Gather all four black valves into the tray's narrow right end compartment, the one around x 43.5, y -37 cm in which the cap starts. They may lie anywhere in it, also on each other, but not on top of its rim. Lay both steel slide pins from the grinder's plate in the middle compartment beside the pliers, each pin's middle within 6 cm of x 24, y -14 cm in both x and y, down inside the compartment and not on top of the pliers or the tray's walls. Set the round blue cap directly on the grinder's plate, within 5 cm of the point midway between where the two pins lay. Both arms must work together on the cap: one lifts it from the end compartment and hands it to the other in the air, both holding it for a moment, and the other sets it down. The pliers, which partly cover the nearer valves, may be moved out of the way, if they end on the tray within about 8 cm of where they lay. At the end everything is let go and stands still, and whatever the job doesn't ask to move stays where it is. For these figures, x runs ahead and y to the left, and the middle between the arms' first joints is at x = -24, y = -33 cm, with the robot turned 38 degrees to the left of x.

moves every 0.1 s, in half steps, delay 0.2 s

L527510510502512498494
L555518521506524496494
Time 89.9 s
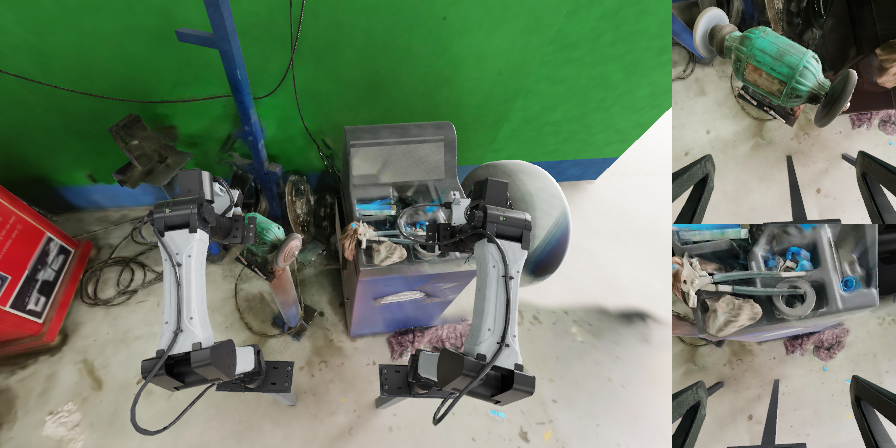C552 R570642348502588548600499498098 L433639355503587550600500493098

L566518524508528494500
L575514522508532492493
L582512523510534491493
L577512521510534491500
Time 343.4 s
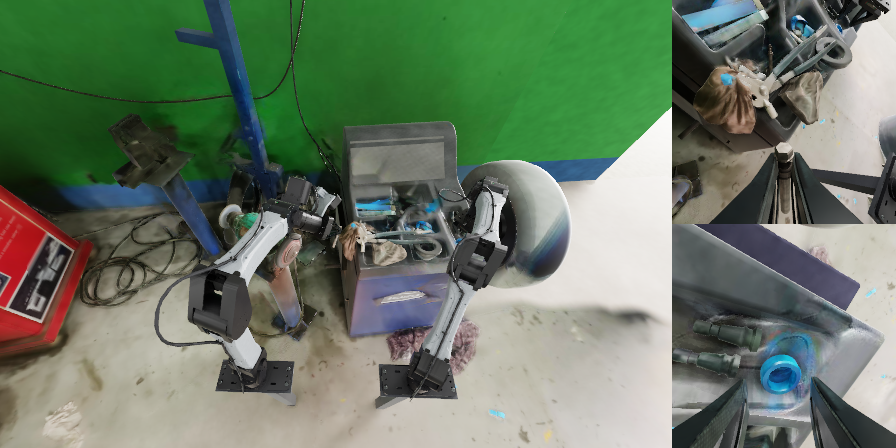C552 R616697392512599506557498418044 L503663377571566525560461430012

L566522532510524501490
L568526532510524501490
L574528534510526501490
L585532541510530501490
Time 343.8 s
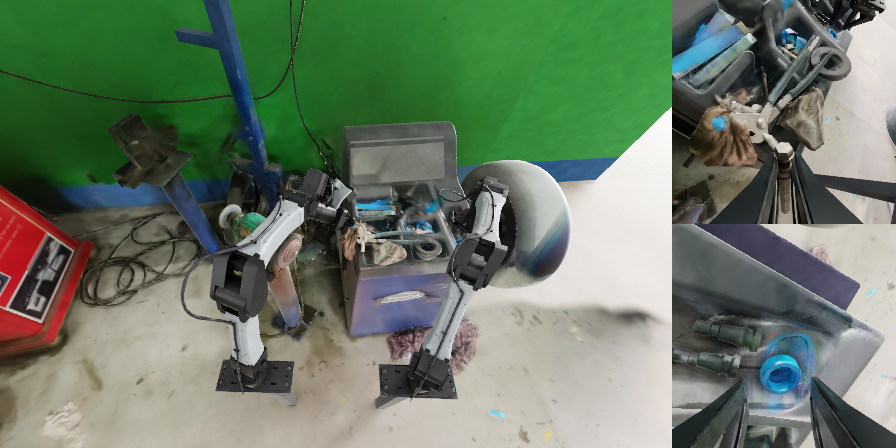C552 R616697392512599506557498418044 L513664385573565522552467421012

L586544537508530502490
L586546539510528501490
L580544533510526501490
L582546533508526502490
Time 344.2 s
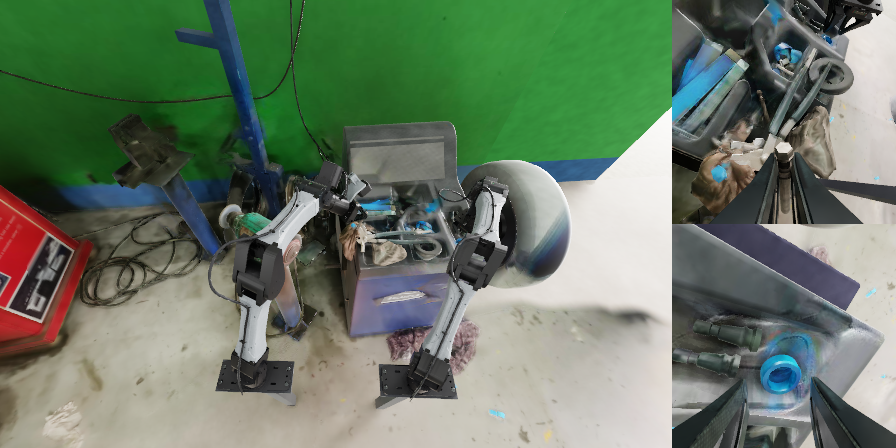C552 R616697392512599506557498418044 L524665393575564518543473414012

L578548531508524502490
L572550528506522500490
L553548513504518502490
L547544509506514498490
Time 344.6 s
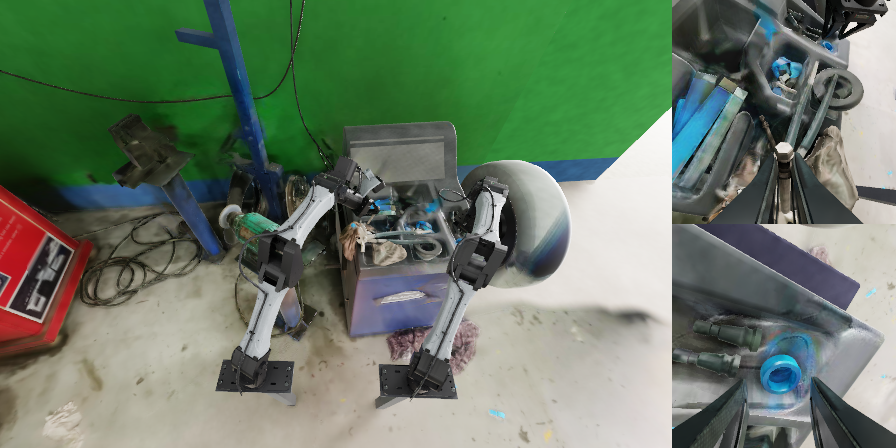C552 R616697392512599506557498418044 L535668400576563514535478409012

L545540509510514495490
L547540509510512493490
L544546505506512496490
L538550500502512498490
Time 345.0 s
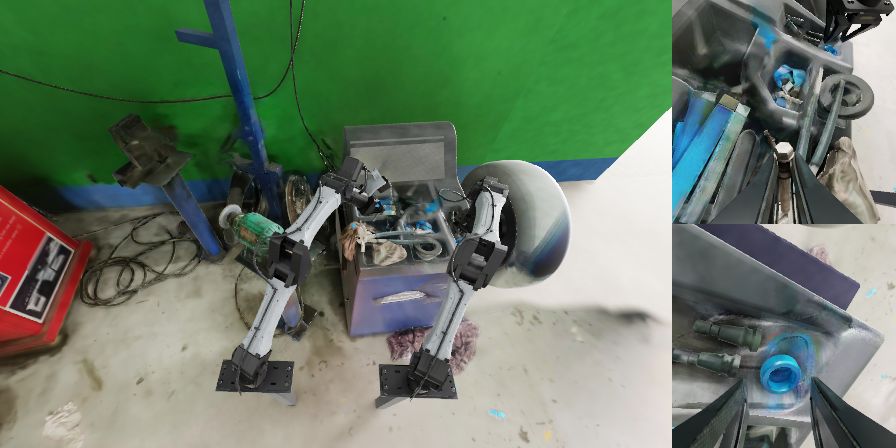C552 R616697392512599506557498418044 L540669404578561514530483406012

L536550500502512498490
L534546500504510498490
L534542500504510496490
L534544498502510498490
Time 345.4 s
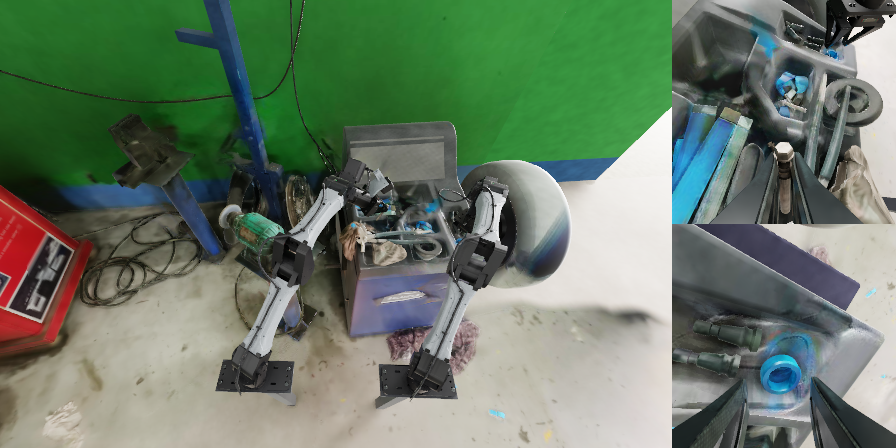C552 R616697392512599506557498418044 L543671406580558515528486405012

L530552492496510500490
L525552490496508502490
L521546489496508502490
L521540489496508502490
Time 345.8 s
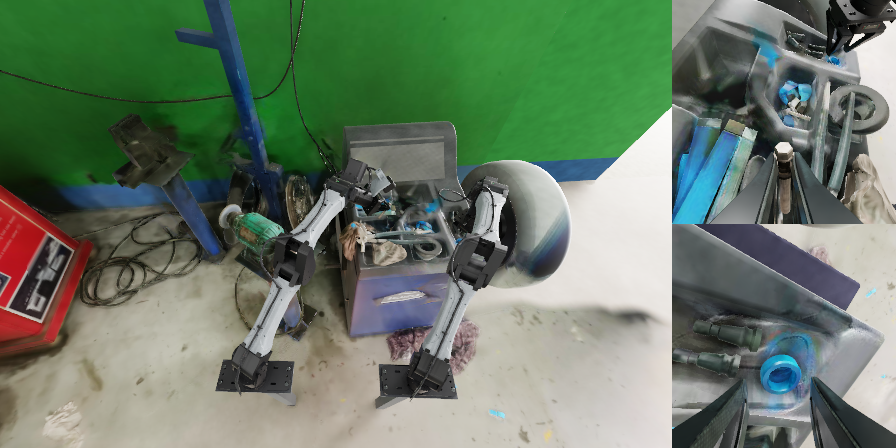C552 R616697392512599506557498418044 L545671407581556516526489404012

L519542489496508502490
L519540489496506502490
L517538489496506502490
L510534491494504502490
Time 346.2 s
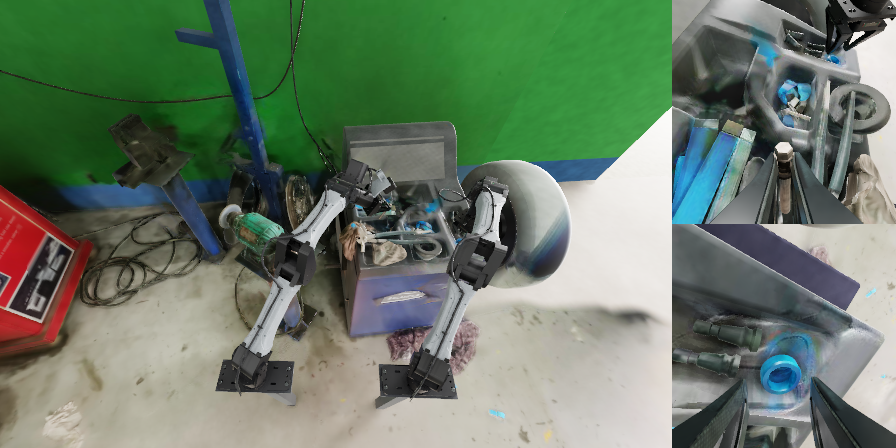C552 R616697392512599506557498418044 L546672407582556515525489404012

L504530496494502502490
L498522500
L496510500
hold
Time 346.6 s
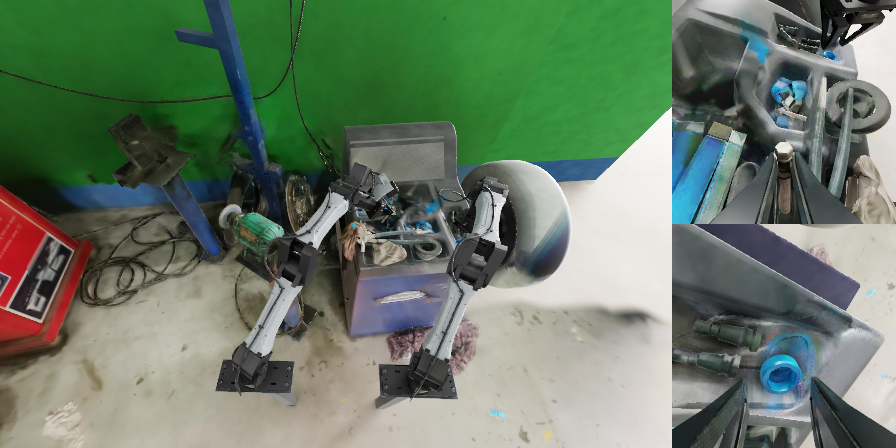C552 R616697392512599506557498418044 L548676405582556512523488403012

L498496502
L498492502
L498490502
L498492502
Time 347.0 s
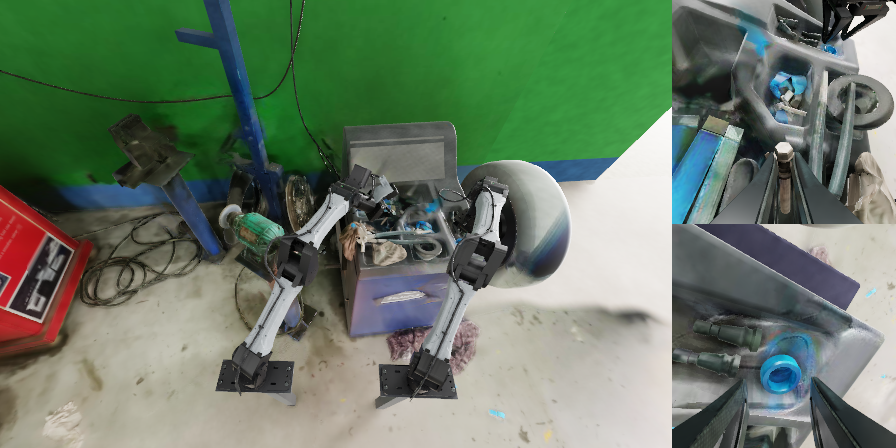C552 R616697392512599506557498418044 L548678405581557511523487404012

L498492502
L498492500
L500492500
L500492500
L500492500
L498510500498498504490
L498528500497496510490
L498542504495494512490
L498552508497492514490
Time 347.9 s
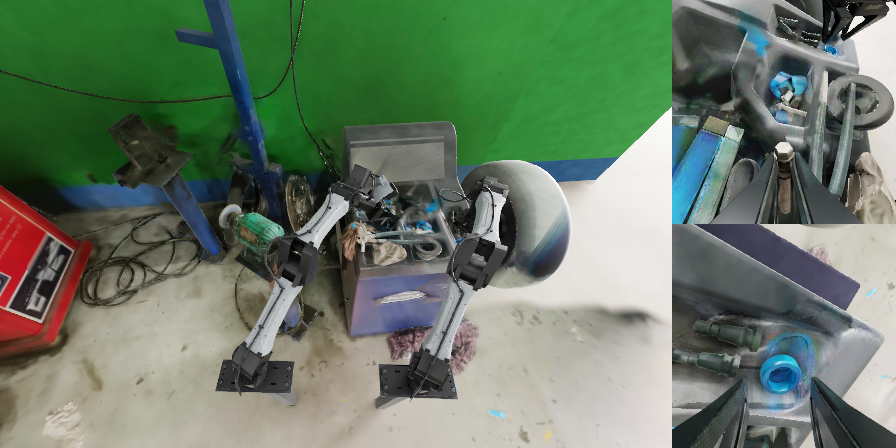C552 R616697392512599506557498418044 L548678405581558511523486404012

L500556508497492514490
L500556506497492514490
L502560502495494514490
L500564502493496514490
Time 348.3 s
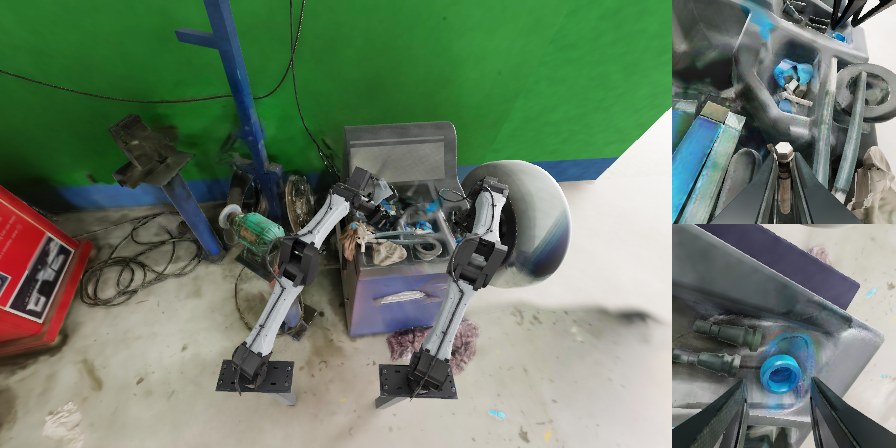C552 R616697392512599506557498418044 L547682406578561512526486404012

L500562502495496512490
L502548504498496508490
R500502500500500500494 L504526502
R500504500500500500494 L502518498
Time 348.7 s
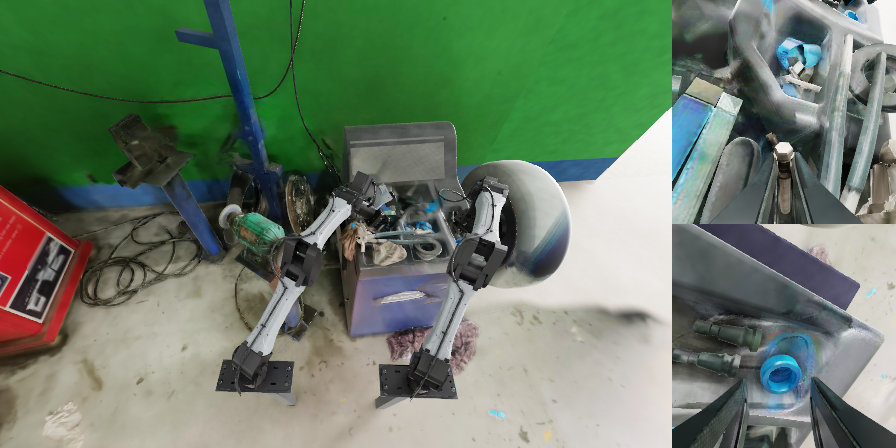C552 R616697392512599506557498418043 L547689406575565511528484405012

R500506500 L502508498
R500506500 L502506500
R500510500 L502506498500498502514
R500512500 L502504498502498502511
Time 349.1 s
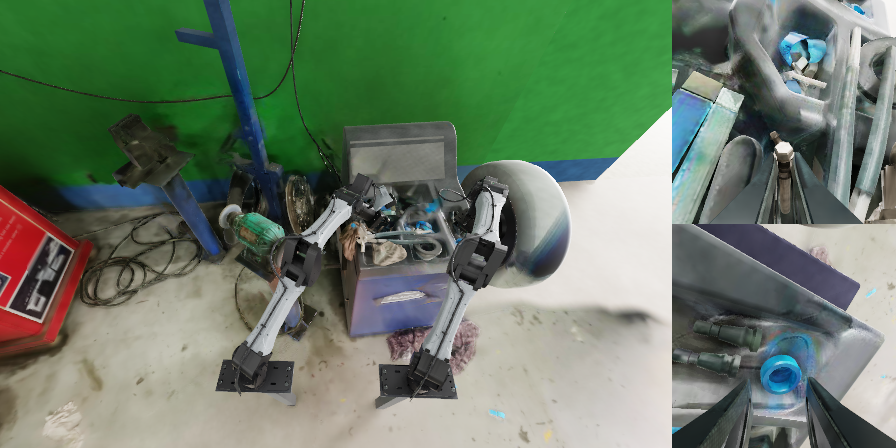C552 R616697392512599506557498418038 L547691406574566511528484405012

R498518498 L502504498500498502507
R498524496 L500490498
R496528492 L500462502506500498500
R496524492 L496444502506500496500
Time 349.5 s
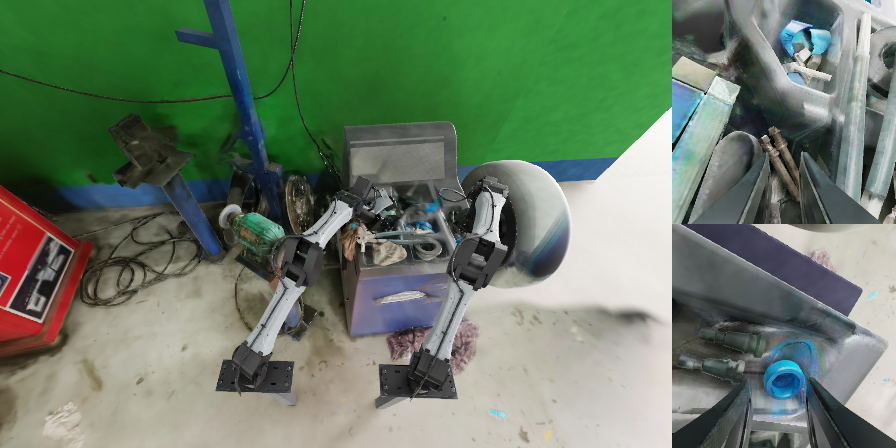C552 R617697393513599508557499418038 L547695405573567511528484406022

R495522490 L494424504510500493500
R496516492 L494410506513502491500
R496510492 L490408505515504489516
R496506494 L488412507515506489516
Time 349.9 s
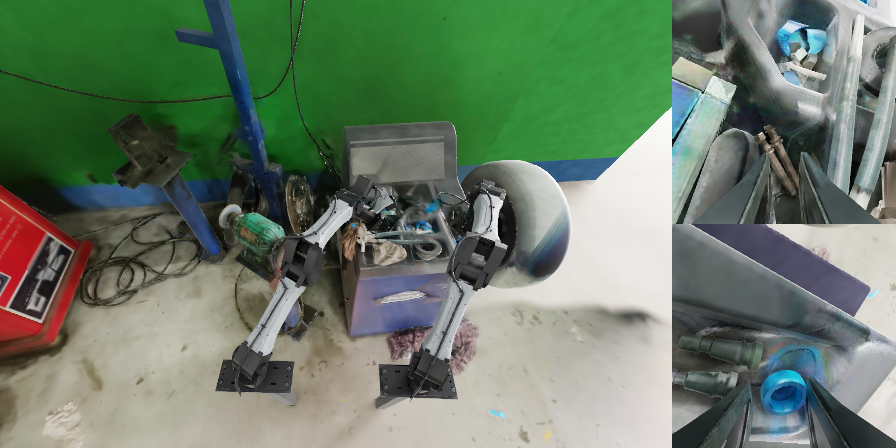C552 R617701393512599506557498418038 L547694404573568510529483406022

R496506492 L488424503515508489508
R496506492 L492444502511508491500
R496506492 L488454503510508491518
R496506492 L486460503508508492518
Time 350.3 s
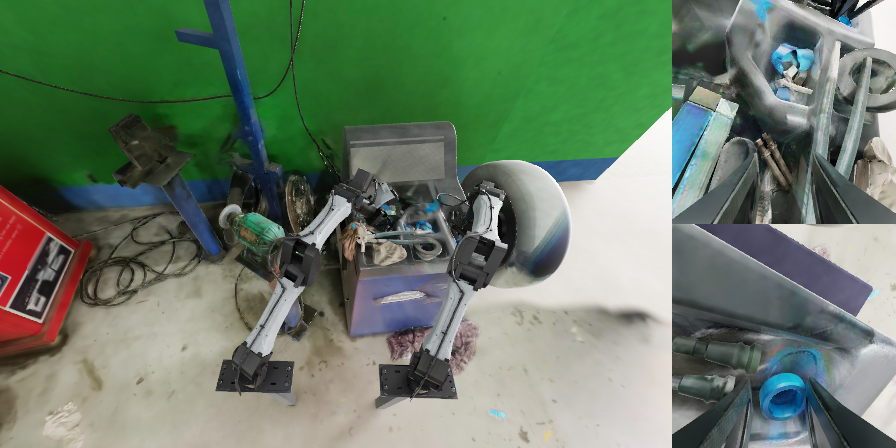C552 R617702393512599506557498418038 L547684404574566511527486405037

R496506492 L484456505510508491508
R496506494 L482452503510508491500
R496506494 L480448503510508491500
R496506494 L482448503510508491500
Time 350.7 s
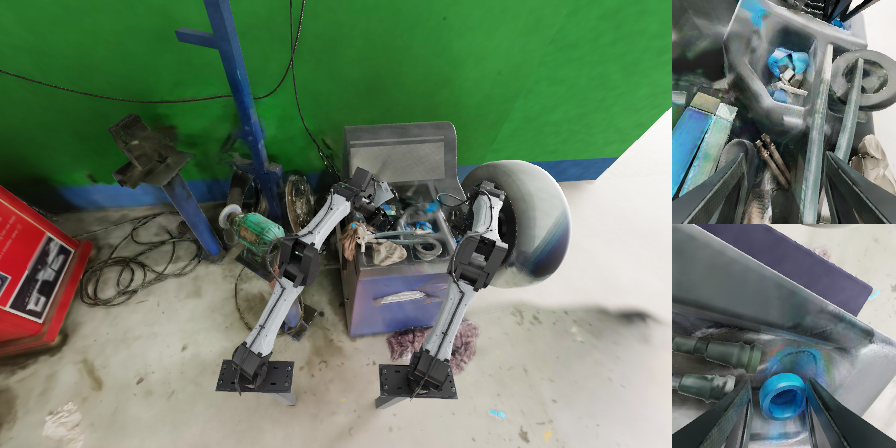C552 R617702393512599507557499418038 L546683403575565510524487404055

R496506494 L486454505510506491500
R496506496 L490456509510504491500
R498504498 L492460506508502492500
R498504498 L492462508508502492500
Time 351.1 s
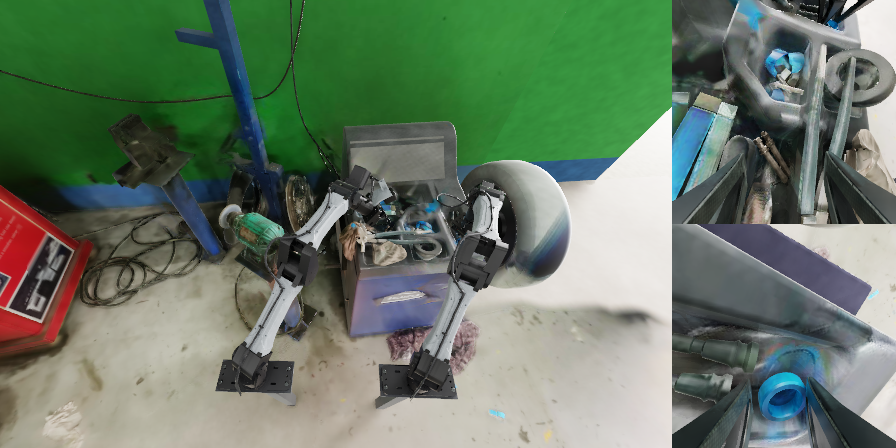C552 R617702392512599507557498418038 L545680403576565509522488403055

R498504498 L490464507508502492500
R498504500 L492466506508502494500
R498504498 L490476505504502496500
L494490502
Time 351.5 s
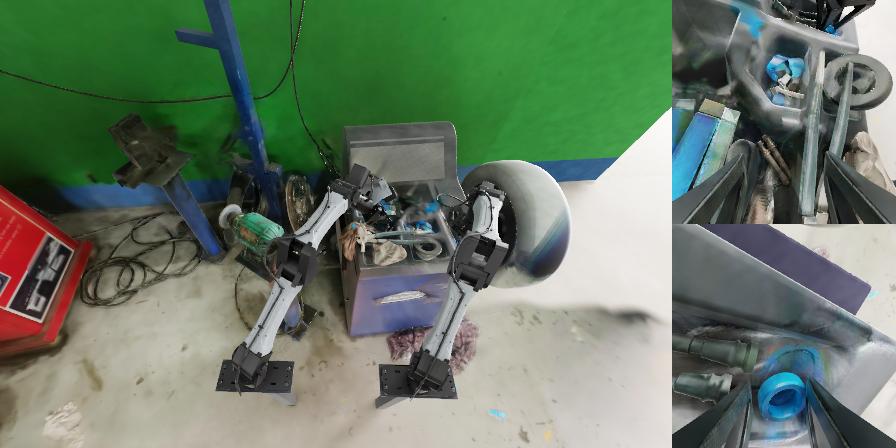C552 R617703392513599507557498418038 L545678403577563510521490403055

hold
hold
hold
L502504502
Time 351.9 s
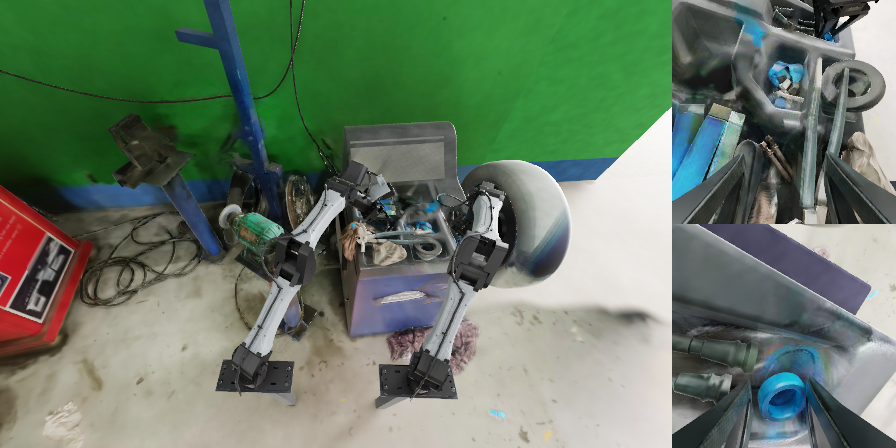C552 R617703392512599507557498418038 L543675403578562510520491402055

L502508502
L502514502
L500524502
L500528500
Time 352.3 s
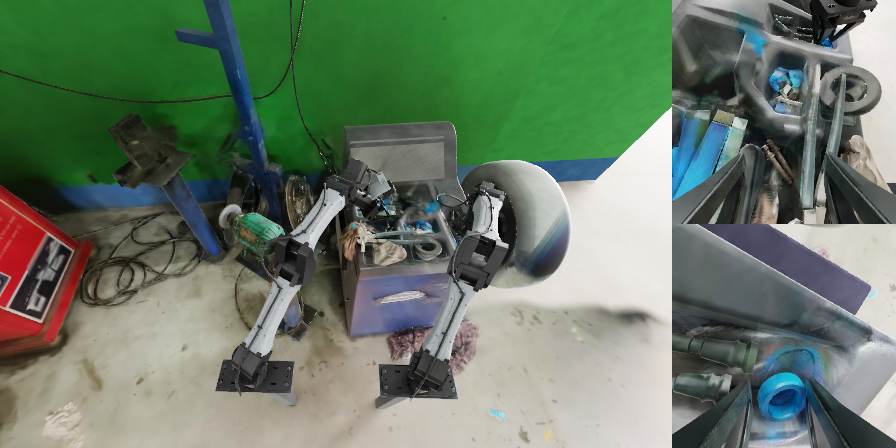C552 R617703392513599507557498418038 L544672403579561511520492402055

L500528500
L500528500
L500524500
L500522500
L500516500
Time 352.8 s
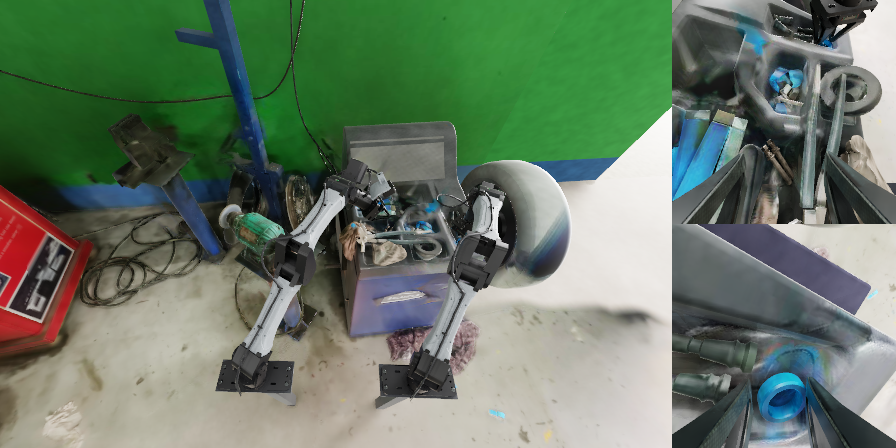C552 R617703392513599506557498418038 L544673403579561511520492402055

L500508500
hold
hold
hold
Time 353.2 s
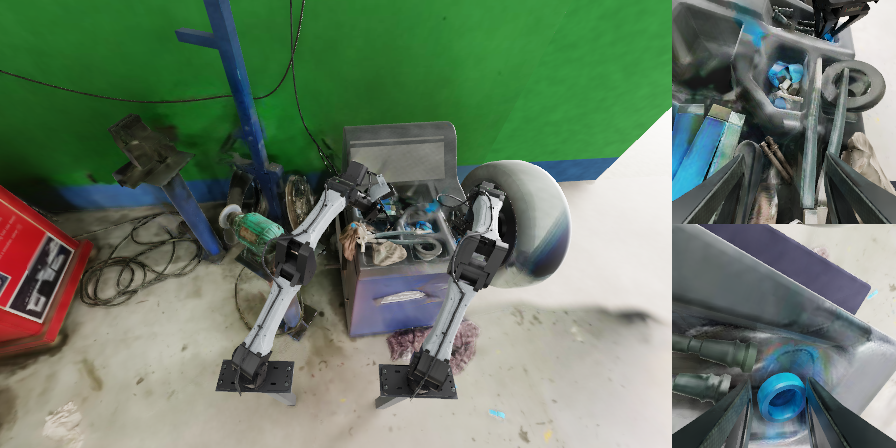C552 R617703392513599506557498418038 L544675403578562510520491402055

R500498500500496500500
R502492498502490500500
R502492498504478504500
R502494498504468506500
R500494498507460510504
R498494500509454513505
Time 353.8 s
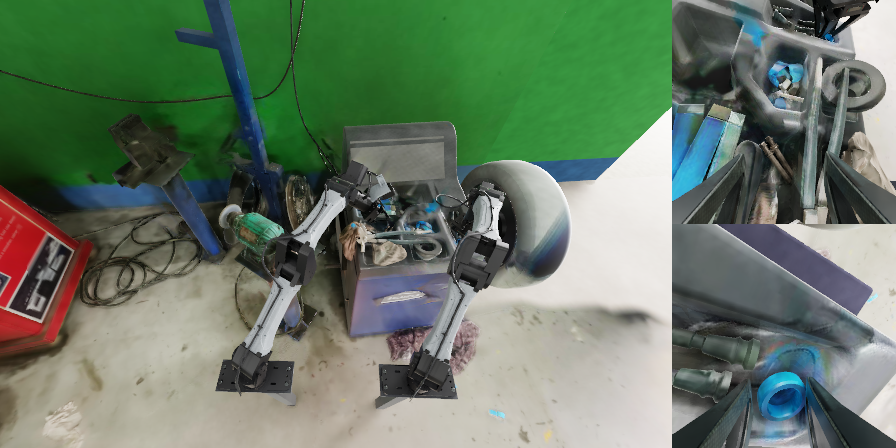C552 R616703392512599507561498421038 L544675403578562510520491402055

R496496500509452517500
R496498500509450517500
R496498500509454517500
R496500500509458517500
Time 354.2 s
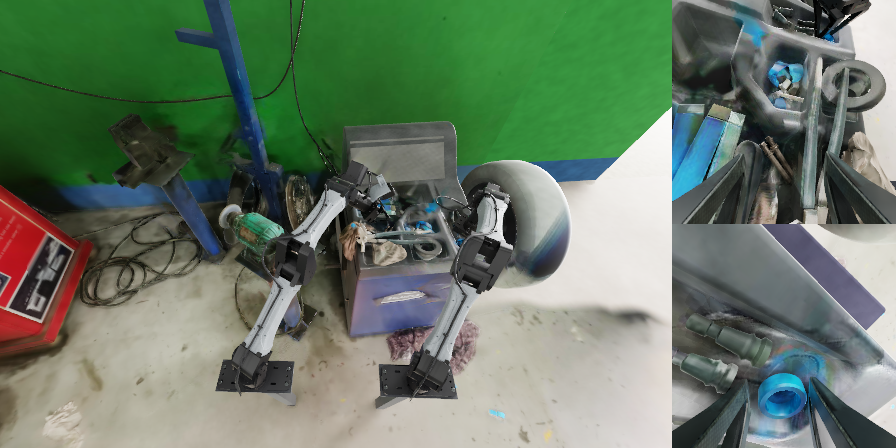C552 R616702392505599513575505434042 L544675403578562510520491402055

R496502500507468516500
R498504502507476514500
R498506504505484510500
R498506504502490508500
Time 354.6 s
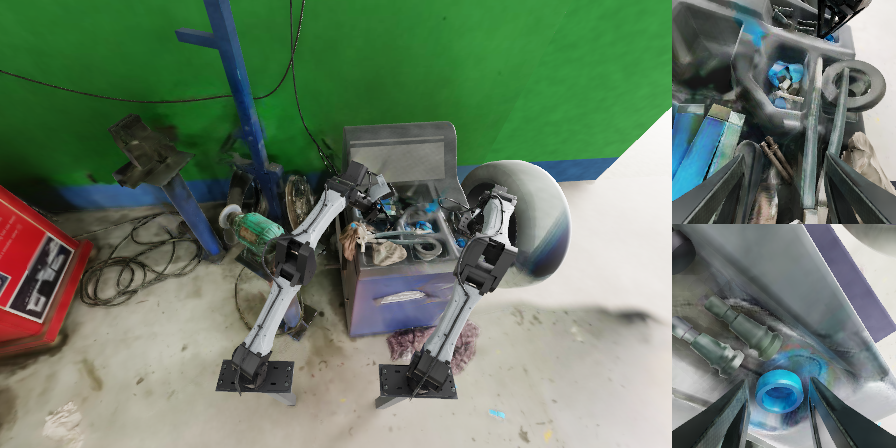C552 R616702392497599517585512448042 L544675403578562510520491402055

R500506502500494506500
R502506502500496506500
R502506502
R500506502
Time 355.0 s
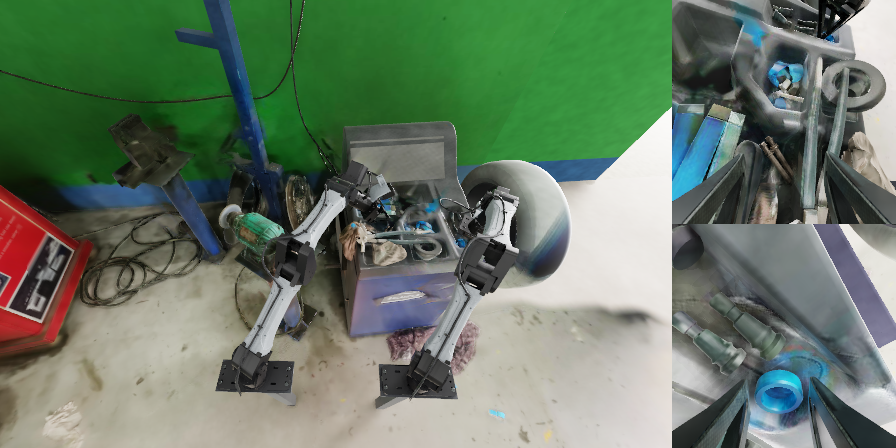C552 R616702392493598518587515453042 L544675403578562510520491402055

R500506502
R500504500
hold
hold
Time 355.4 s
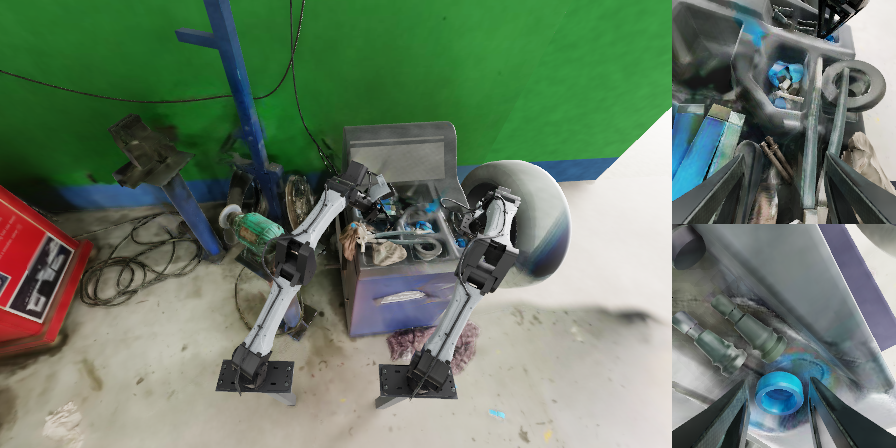C552 R616702392491598518587517454042 L544675403578562510520491402055

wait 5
R500504498500502500496
R498504498
R496504498500502500492
R496502498500500498493
R498498498500500498492
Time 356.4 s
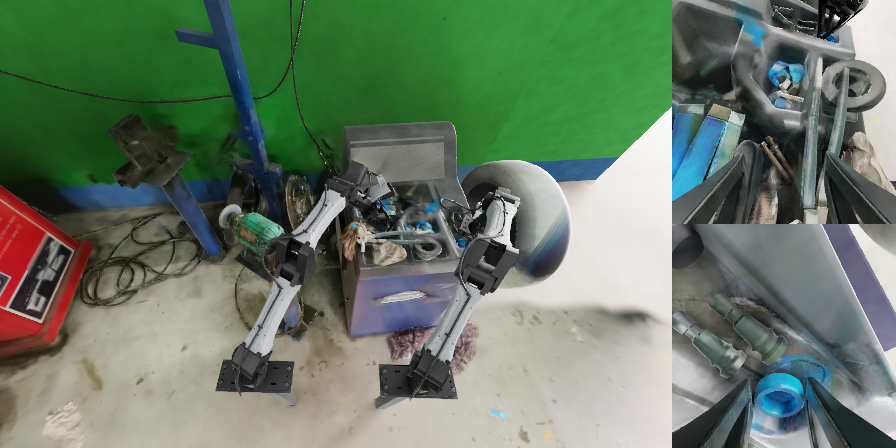C552 R616702392490598518587517454038 L544675403578562510520491402055

R498498498500500498492
R498496498500500498492
R498496498500502498495
R498496498500500498506
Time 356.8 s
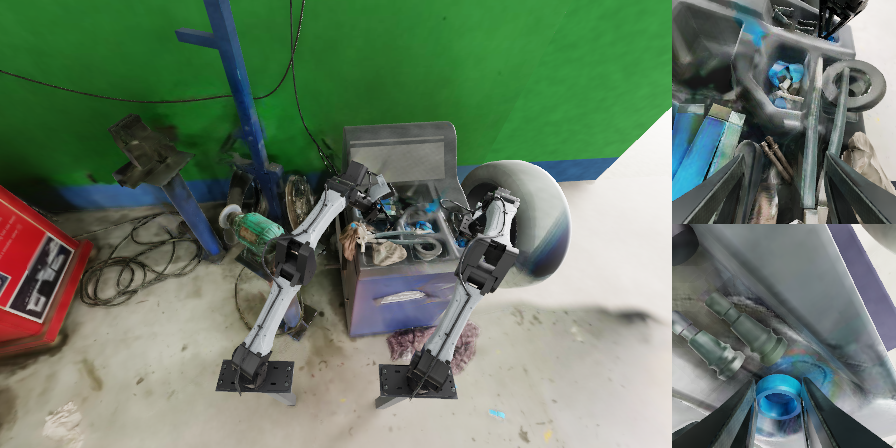C552 R616703392490598518587517454032 L544675403578562510520491402055

R498496498
R498496498
R498496498
R498498498
R498494498
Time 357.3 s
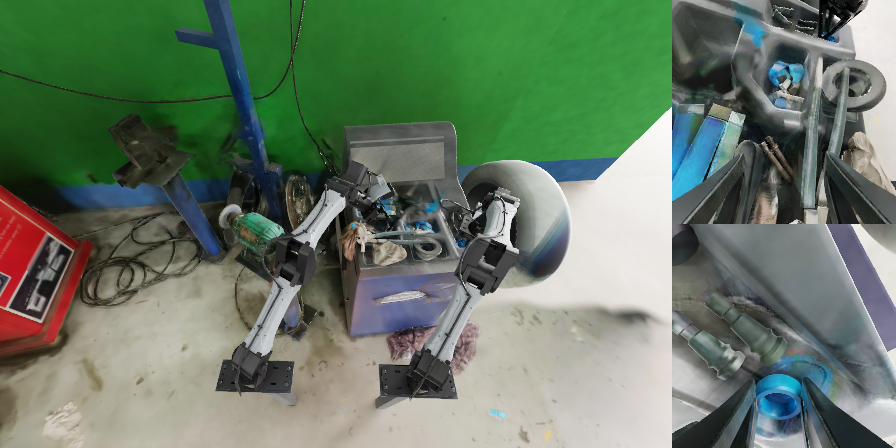C552 R616703392490598518587517454032 L544675403578562510520491402055

R498490498500496498500
R500490500500486494500
R500488502501474490500
R502486502503462486500
R502486504503452482500
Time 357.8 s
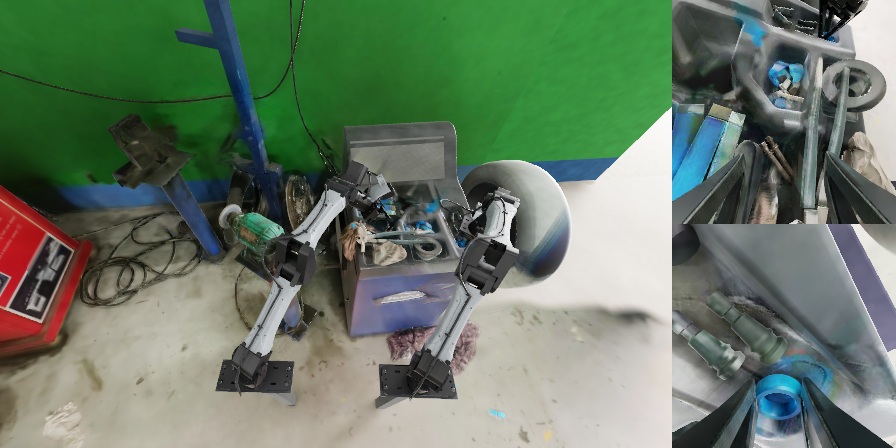C552 R616703392490598518587517454032 L544675403578562510520491402055

R504486506505448480500
R502486506505444478500
R502488506505442478500
R504492504505440476500
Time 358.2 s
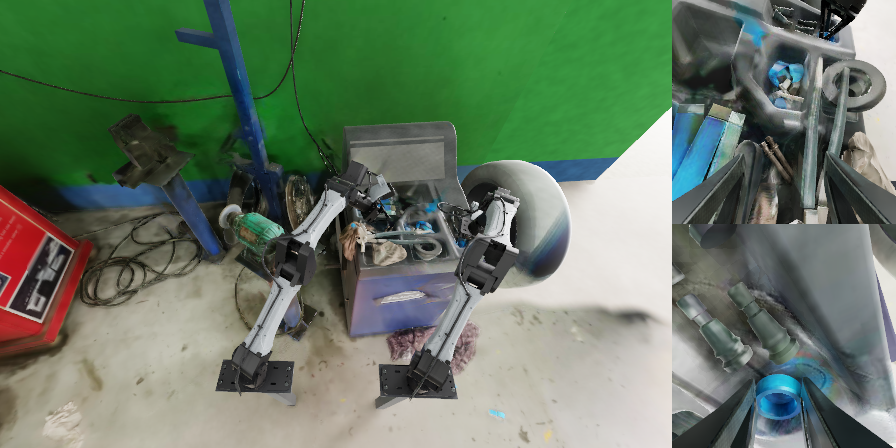C552 R616703392490598518595515473032 L544675403578562510520491402055

R504492504503446478500
R504494504503450478500
R504496504501464482500
R504498502501476484500
